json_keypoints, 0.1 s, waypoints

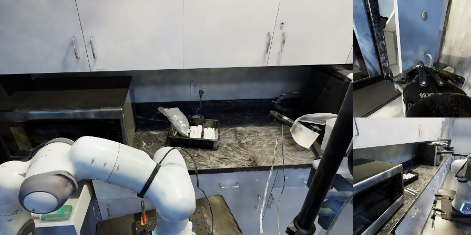R 218 585 -99, 80 -16 -57, -56 10 -82, 0. Camera -465 112 818, 83 -23 -50, -26 -96 0
{"arm": {"points": [121.1, 604.5, -30.7, 223.2, 584.4, -91.3, 212.0, 586.5, -107.7]}}

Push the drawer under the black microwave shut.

{"arm": {"points": [117.5, 604.2, -31.4, 219.8, 583.9, -91.6, 208.6, 586.0, -108.0]}}
